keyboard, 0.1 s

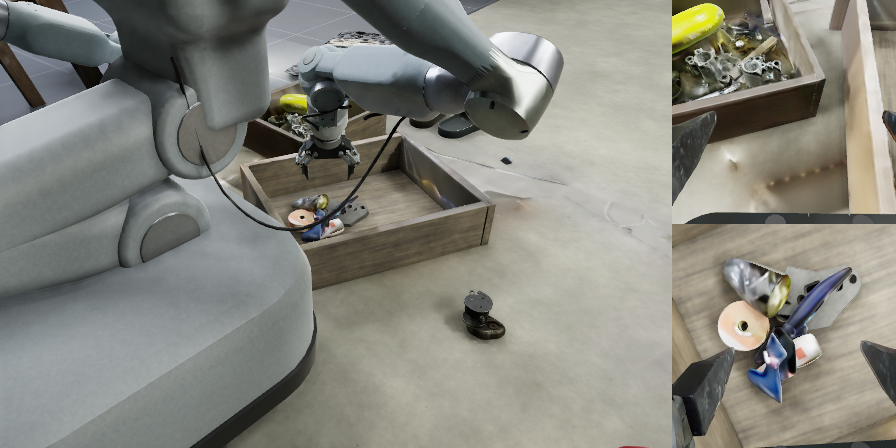R -18 614 1020, -1 93 38, 100 0 2, 85. L -223 551 1266, 72 57 40, 49 -1 -87, 101. Camera 775, 0 59 81, 100 0 0

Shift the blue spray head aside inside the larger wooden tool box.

R> a3 f4 s1 x10
